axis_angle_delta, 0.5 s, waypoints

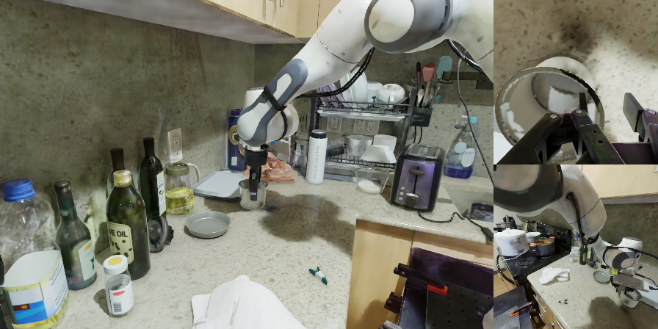R 667 -213 67, 5 -8 -100, -42 90 -9, 42. Camera 214 579 471, 50 -81 -31, -85 -53 2

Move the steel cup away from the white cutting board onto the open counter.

position: 1.1 0.0 0.2; rotation: 0.58 -0.73 0.36 1.2; gripper: 4.3
